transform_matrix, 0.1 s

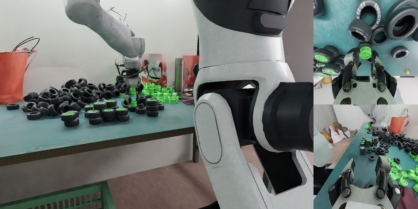R 326 -121 181, 0 100 0, 100 0 0, 63. L 395 181 45, 0 0 -100, 0 -100 0, 31. Camera -503 471 248, 89 -40 -23, -41 -91 0
right matrix: -0.002 1.000 -0.001 0.326 0.000 0.001 1.000 -0.121 1.000 0.002 0.000 0.181; gripper: 0.063
left matrix: 1.000 -0.004 0.000 0.395 -0.004 -1.000 0.002 0.181 0.000 -0.002 -1.000 0.045; gripper: 0.031

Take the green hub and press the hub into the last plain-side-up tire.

right matrix: -0.002 1.000 0.001 0.326 0.000 -0.001 1.000 -0.121 1.000 0.002 0.000 0.181
left matrix: 1.000 -0.003 0.001 0.396 -0.003 -1.000 0.002 0.182 0.001 -0.002 -1.000 0.038; gripper: 0.018
